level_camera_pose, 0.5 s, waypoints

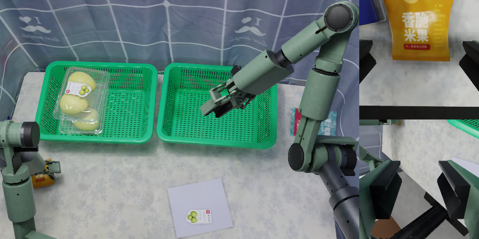R 78 860 427, -67 71 -23, 67 71 22, 34. L -401 1151 353, 0 100 1, 97 0 24, 73. Camera 1180, 0 91 42, 100 0 0
R519715357433571477567571522034 L400788338500600501597500524073

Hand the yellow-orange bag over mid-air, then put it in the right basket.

R519715357433571477567571522035 L399794339500600500597500524069
